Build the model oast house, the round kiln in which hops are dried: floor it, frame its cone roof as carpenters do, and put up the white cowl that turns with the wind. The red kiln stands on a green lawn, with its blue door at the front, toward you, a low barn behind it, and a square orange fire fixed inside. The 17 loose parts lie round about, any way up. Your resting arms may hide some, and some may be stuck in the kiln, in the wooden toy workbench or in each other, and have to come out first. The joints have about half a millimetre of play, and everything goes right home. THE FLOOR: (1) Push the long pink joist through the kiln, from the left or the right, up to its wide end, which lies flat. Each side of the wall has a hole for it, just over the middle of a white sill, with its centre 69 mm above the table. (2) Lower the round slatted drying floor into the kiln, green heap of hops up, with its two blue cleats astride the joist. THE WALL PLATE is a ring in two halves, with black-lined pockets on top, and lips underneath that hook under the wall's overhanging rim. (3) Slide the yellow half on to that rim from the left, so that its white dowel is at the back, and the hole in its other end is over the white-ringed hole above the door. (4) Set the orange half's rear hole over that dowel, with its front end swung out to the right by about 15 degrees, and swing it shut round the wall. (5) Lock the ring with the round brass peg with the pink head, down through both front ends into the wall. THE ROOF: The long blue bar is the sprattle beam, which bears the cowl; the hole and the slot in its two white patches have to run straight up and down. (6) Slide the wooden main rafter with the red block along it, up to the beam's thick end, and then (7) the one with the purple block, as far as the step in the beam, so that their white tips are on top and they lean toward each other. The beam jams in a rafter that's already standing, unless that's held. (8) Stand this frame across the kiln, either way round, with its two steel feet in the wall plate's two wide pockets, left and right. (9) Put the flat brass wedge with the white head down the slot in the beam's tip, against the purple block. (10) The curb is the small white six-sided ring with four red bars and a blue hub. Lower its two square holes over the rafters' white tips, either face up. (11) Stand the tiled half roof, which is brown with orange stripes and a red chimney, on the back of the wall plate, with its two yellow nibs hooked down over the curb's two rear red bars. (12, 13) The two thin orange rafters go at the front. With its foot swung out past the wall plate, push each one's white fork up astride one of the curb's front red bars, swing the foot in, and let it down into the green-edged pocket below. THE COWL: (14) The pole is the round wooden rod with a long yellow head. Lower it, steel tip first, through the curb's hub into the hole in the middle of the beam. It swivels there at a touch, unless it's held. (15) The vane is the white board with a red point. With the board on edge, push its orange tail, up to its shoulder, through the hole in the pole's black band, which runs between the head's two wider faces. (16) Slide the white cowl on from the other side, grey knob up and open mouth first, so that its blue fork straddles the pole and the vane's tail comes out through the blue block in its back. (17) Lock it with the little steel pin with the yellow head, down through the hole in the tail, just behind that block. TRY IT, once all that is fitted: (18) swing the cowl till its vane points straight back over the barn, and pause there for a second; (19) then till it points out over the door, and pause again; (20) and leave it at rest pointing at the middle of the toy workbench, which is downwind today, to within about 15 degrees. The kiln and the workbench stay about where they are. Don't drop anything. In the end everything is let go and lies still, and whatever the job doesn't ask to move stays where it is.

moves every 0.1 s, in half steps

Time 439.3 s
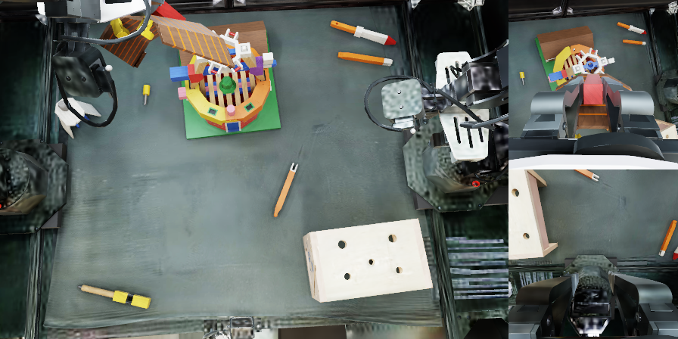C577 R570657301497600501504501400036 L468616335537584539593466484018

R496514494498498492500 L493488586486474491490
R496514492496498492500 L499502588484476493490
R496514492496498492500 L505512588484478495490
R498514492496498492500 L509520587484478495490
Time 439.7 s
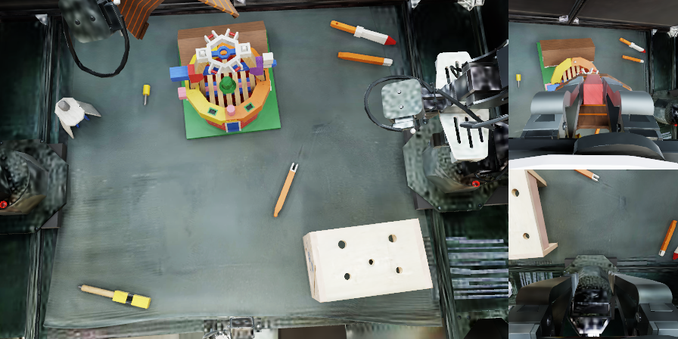C577 R570657301497600501504501400036 L467615349536585537592461499018

R496514494498498492500 L513534581484482497490
R496514494498498492500 L518546575484484499490
R496514492496498492500 L522552571484486501490
R496514492496498492500 L524562564484488505490
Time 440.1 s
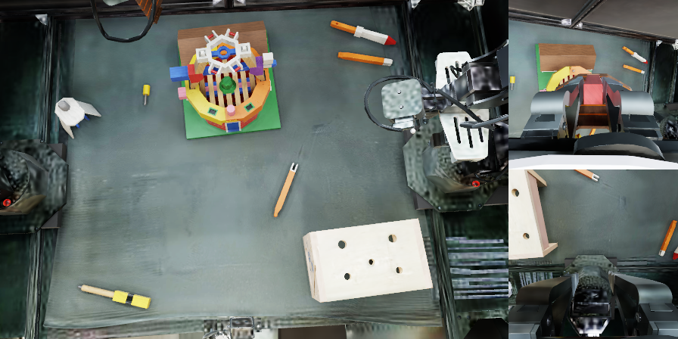C577 R570657301497600501504501400036 L470622362534588533592461510018

R498514492496498492500 L525570554486490507490
R496514494498498492500 L525574548485490509490
R496514494498498494500 L526576538489492511490
R498514492496498492500 L526580530491494516490
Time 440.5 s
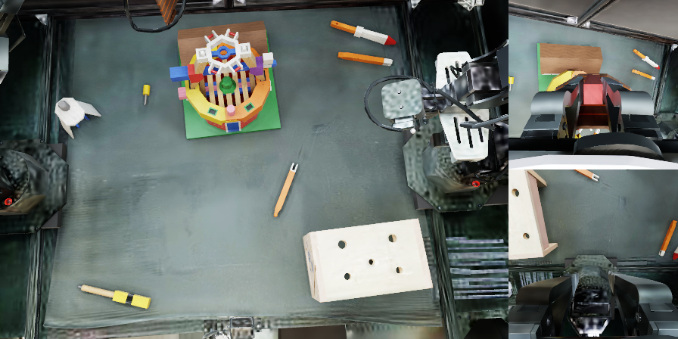C577 R570657301497600501504501400036 L475634369527592527593468516018

R496514492496498492500 L527582524491496516490
R498514492496498492500 L525584512495498520490
R498514494498498492500 L526584500497500522490
R496514494498498492500 L527586492497502524490
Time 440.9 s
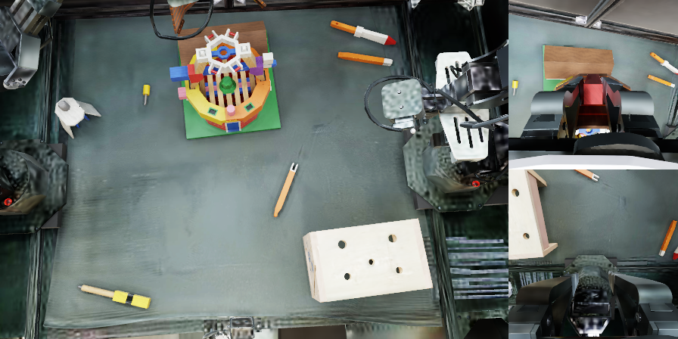C577 R570657301497600501504501400036 L479647372517595526596479517018

R496514492496498492500 L527588480498504528490
R496514492496498492500 L521584477500504528490
R498514492496498492500 L515574477502504526490
R496514494498498492500 L511558481503504520490
